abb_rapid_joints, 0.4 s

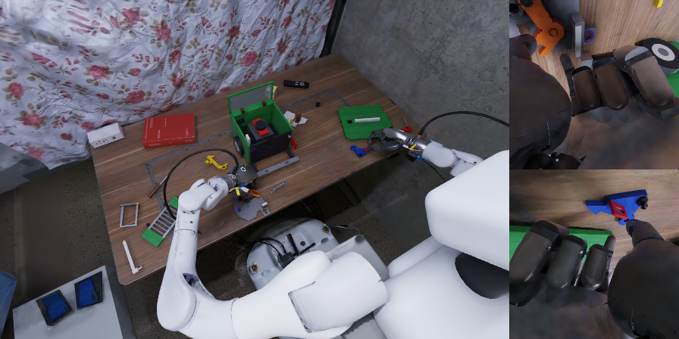R joints -112 -48 27 -108 -8 11 1, 388 -418 54, 26 43 -86, -86 51 0, 22, tips -61 -146 231, -61 -178 229, -25 -142 141, -5 -144 132, 11 -151 128. L joints 38 62 36 -99 49 -43 -9, 442 155 42, 2 0 -100, 74 -67 1, 34, tips -71 142 216, -72 188 220, -35 149 126, -22 154 116, -3 163 109. Camera 30 341 963, 46 -23 -86, -45 -89 0
T_ROB_R: MoveAbsJ [-112.2,-47.7,27.3,-107.5,-7.6,10.6,1.2], vmax, fine, tool0;
T_ROB_R: g_MoveTo 21.6;
T_ROB_R: Set_thumb [-60.6,-146.2,230.5];
T_ROB_R: Set_index [-61.1,-178.1,229.3];
T_ROB_R: Set_middle [-25.0,-142.1,141.5];
T_ROB_R: Set_ring [-5.2,-143.6,131.6];
T_ROB_R: Set_little [11.0,-150.9,127.9];
T_ROB_L: MoveAbsJ [37.8,61.8,35.7,-98.7,48.6,-43.2,-9.5], vmax, fine, tool0;
T_ROB_L: g_MoveTo 33.6;
T_ROB_L: Set_thumb [-71.2,142.5,216.3];
T_ROB_L: Set_index [-72.3,187.5,220.0];
T_ROB_L: Set_middle [-34.9,149.4,125.5];
T_ROB_L: Set_ring [-21.6,153.7,116.2];
T_ROB_L: Set_little [-2.6,162.6,108.5];

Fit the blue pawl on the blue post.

T_ROB_R: MoveAbsJ [-109.8,-48.2,24.1,-105.1,-8.1,11.9,0.4], vmax, fine, tool0;
T_ROB_R: g_MoveTo 21.2;
T_ROB_R: Set_little [11.0,-151.0,127.9];
T_ROB_L: MoveAbsJ [37.8,61.9,35.6,-98.9,48.5,-43.1,-9.5], vmax, fine, tool0;
T_ROB_L: g_MoveTo 35.9;
T_ROB_L: Set_thumb [-70.9,143.1,216.1];
T_ROB_L: Set_index [-72.0,187.0,219.9];
